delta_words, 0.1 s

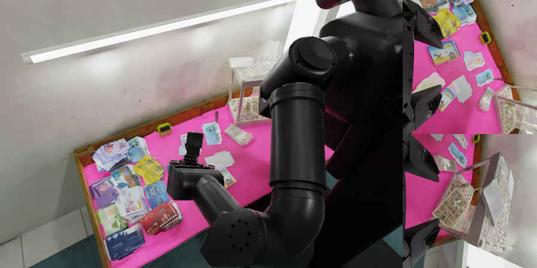R 431 713 858, -53 58 62, 77 2 64, 82. L -32 768 554, 3 73 69, 99 7 -11, 82. Camera 919, 0 73 68, 100 0 0

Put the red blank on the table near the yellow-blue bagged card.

L left 19 down 11 near 17 tipnear 2 cw 5 tipleft 1
